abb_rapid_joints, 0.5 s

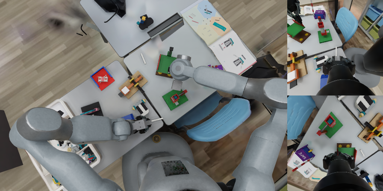R joints 31 59 -82 91 -19 5 -66, 533 -120 91, 24 -8 -97, 31 95 0, 5. L joints 133 55 -54 -126 -75 7 -11, 264 49 49, 7 -49 -87, -99 -16 1, 26. Camera 257 85 1165, 14 -2 -99, -10 -100 0
T_ROB_R: MoveAbsJ [30.9,59.3,-81.5,90.6,-19.1,5.0,-66.2], vmax, fine, tool0;
T_ROB_R: g_MoveTo 4.9;
T_ROB_L: MoveAbsJ [133.3,54.6,-54.3,-125.8,-74.7,7.0,-11.2], vmax, fine, tool0;
T_ROB_L: g_MoveTo 26.1;

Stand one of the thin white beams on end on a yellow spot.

T_ROB_R: MoveAbsJ [34.7,58.0,-79.8,93.0,-16.2,6.2,-69.6], vmax, fine, tool0;
T_ROB_R: g_MoveTo 0.0;
T_ROB_L: MoveAbsJ [133.1,54.5,-54.6,-125.8,-74.5,6.6,-11.5], vmax, fine, tool0;
T_ROB_L: g_MoveTo 26.4;
